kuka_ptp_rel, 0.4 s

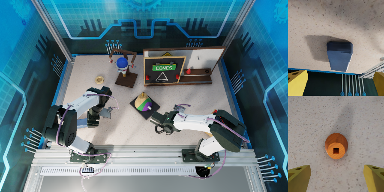R joints 58 84 39 -45 39 90, 197 -179 59, 53 -32 -78, -51 -86 0, 67. L joints -16 89 52 -67 -26 59, 205 313 78, -6 49 -87, -99 -16 -1, 84. Camera -158 -4 961, 50 0 -87, -1 -100 -1

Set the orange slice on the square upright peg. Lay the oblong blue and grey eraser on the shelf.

R: PTP_REL {A1 -2.30, A2 1.11, A3 -1.90, A4 7.79, A5 0.14, A6 -4.81}
R: GRIP(67.1)
L: PTP_REL {A1 1.09, A2 0.52, A3 -1.99, A4 5.21, A5 -0.64, A6 2.32}
L: GRIP(85.1)
